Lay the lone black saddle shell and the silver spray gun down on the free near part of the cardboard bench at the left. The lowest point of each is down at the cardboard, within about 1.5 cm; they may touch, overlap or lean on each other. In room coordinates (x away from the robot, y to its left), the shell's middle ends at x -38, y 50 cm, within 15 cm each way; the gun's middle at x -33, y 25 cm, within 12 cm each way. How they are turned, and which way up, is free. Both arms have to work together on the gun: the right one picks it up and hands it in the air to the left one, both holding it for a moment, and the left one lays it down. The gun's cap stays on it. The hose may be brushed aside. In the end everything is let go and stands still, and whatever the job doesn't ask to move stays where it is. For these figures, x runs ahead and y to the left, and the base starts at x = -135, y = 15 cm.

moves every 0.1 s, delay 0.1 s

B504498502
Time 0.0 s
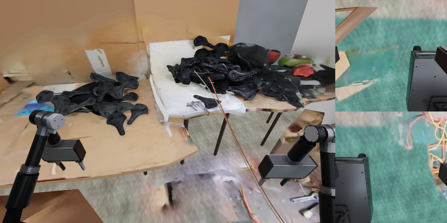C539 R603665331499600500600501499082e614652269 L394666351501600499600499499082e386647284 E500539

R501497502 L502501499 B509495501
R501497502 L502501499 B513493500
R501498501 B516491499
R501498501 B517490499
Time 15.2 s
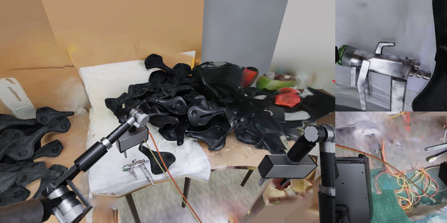C539 R603665332499600501600501499082e614652269 L456684386487599506578507563082e416626309 E500539

L527502517508488505500e521479512
L521501515508489505500e520480510
L517500514507491504500e517483507
L512499511506493503500e513486506
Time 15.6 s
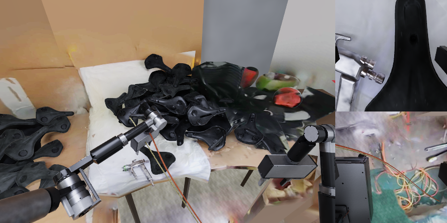C539 R603665332499600501600501499082e614652269 L467685394478596516564502577082e424618314 E500539

L508498508505495502500e508490504
L504498505503497501500e505494502
L501499502e502498501
hold
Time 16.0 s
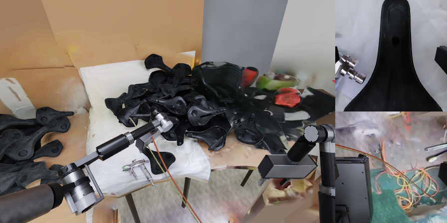C539 R603665332499600501600501499082e614652269 L468684396475595519561500579082e427615315 E500539

hold
hold
hold
L499504503500500500490
L499509507500500500490
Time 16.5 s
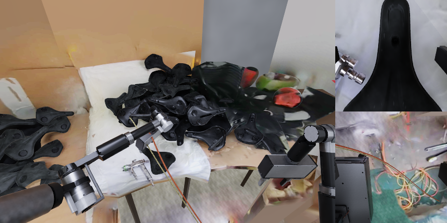C539 R603665332499600501600501499082e614652269 L468685396475595519561500579076e427614316 E500539

L498511508
L499506504e498490507
L499507502e497491506
L497510505
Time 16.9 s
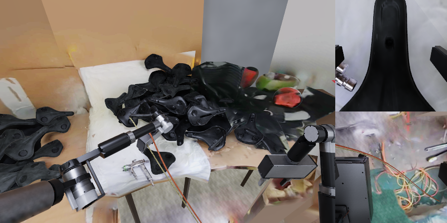C539 R603665332499600501600501499082e614652269 L469689398476595519562499579074e429611317 E500539

L498511504
L497512502
L500513500
L500510499
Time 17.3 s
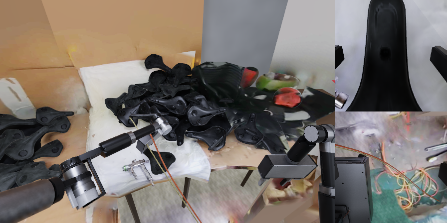C539 R603665332499600501600501499082e614652269 L467695400476595519561500579074e430610317 E500539

L500507499
L500506500
L500503500499500500460
L500500500499500500460
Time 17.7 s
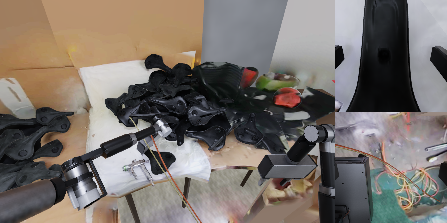C539 R603665332499600501600501499082e614652269 L467697400475595519561500580048e431610317 E500539

L501498500500500500460
L501499500500501500463
L500500501501501500485
L501505495
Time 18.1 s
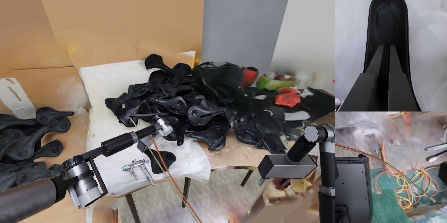C539 R603665332499600501600501499082e614652269 L468694401475595521562499578000e431609318 E500539

L500500498
L500501498e500496502
L501491499e496496504
L499480500
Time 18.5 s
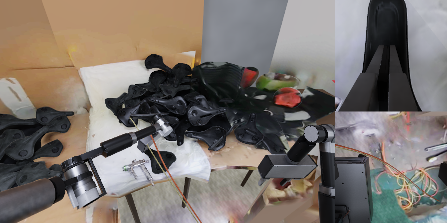C539 R603665332499600501600501499082e614652269 L468694400476595520562499578000e430609318 E500539

L500476501
L501476502
L501486502
L500497501
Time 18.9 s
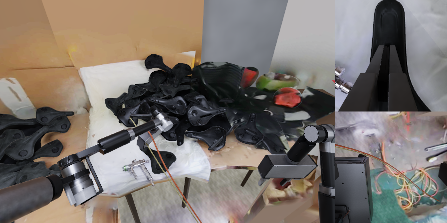C539 R603665332499600501600501499082e614652269 L469685400476595520562499578000e428609319 E500539

hold
hold
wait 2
L500500500499500500540
L500499500500500500540
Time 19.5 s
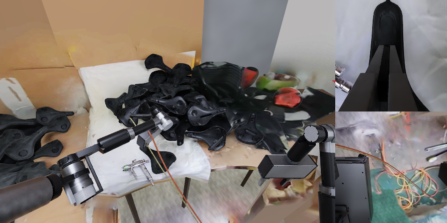C539 R603665332499600501600501499082e614652269 L468686400476595519562500579022e428608319 E500539

L501499500500500500540
L500501500500500500528
L500499500500500500511
hold
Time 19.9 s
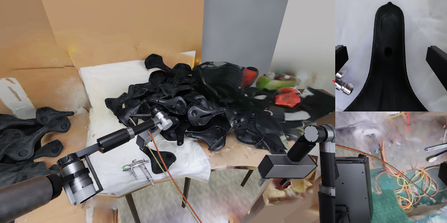C539 R603665332499600501600501499082e614652269 L468685401476595520562499579068e427608319 E500539

hold
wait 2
L501505499
L502509498
L502510498
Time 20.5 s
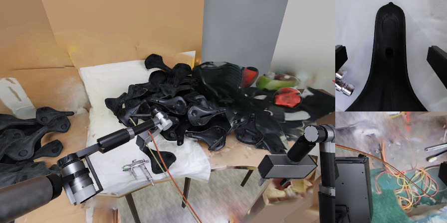C539 R603665332499600501600501499082e614652269 L468687400476595519562500579068e428608319 E500539

L502509498
L501508499
L501508499
L501507499
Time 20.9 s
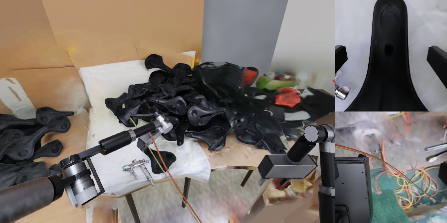C539 R603665332499600501600501499082e614652269 L469691400476595519562500579068e429609318 E500539

L501506499
L500505499
L500505500500501500500
L500504500
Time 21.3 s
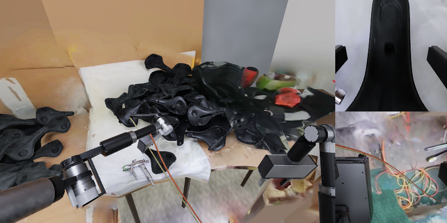C539 R603665332499600501600501499082e614652269 L469694400476595519562500579068e430609318 E500539

L500504499
L500504500
L500503500
L500502500
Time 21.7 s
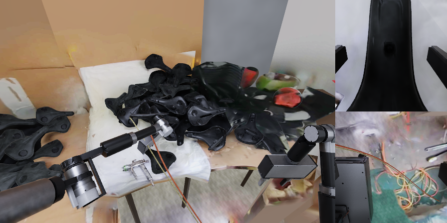C539 R603665332499600501600501499082e614652269 L469695399476595519562500579068e430609318 E500539

L500503499
L500502499
L500502500
L500502500
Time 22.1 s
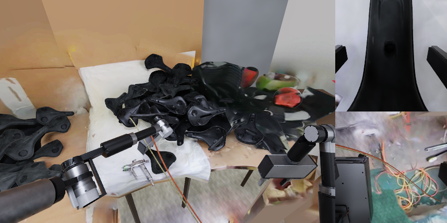C539 R603665332499600501600501499082e614652269 L469696399476595519562500579068e431609318 E500539

L500502500
L500502500
hold
L501501500
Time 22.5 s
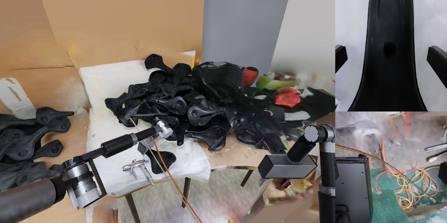C539 R603665332499600501600501499082e614652269 L469697399476595519562500579068e431609317 E500539

L500502500
L500502500
L500502500
L500502500
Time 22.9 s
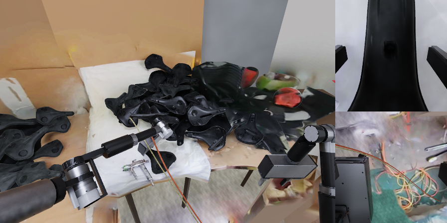C539 R603665332499600501600501499082e614652269 L469699399476595519562500579068e432609317 E500539

L500501500500500500460
L500499500500500500460
L500499500500500500460
L501500500500500500460
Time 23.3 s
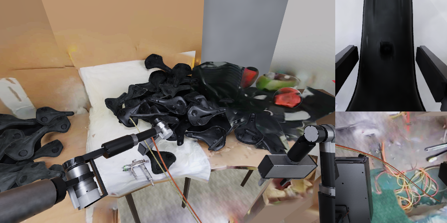C539 R603665332499600501600501499082e614652269 L469699399476595519562500579049e432609317 E500539

L500500500500500500460
hold
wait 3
L500488500
L500477500
